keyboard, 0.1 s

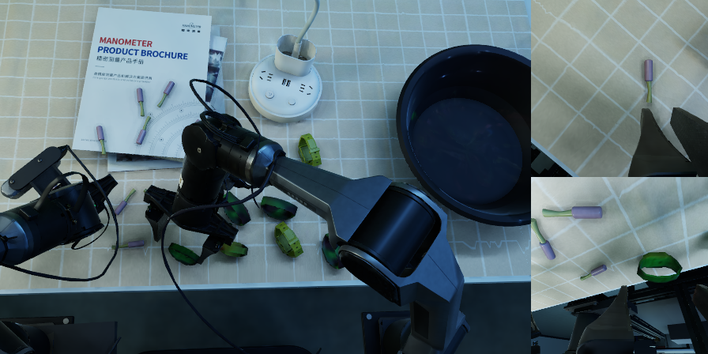R -63 787 145, -22 87 -43, 89 0 -45, 70. L -240 809 204, -26 93 26, 73 1 68, 25. Camera 851, 8 95 31, 100 -9 0

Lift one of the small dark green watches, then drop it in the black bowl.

R> f8 s2 x1 L> a4 f6 w4 x1
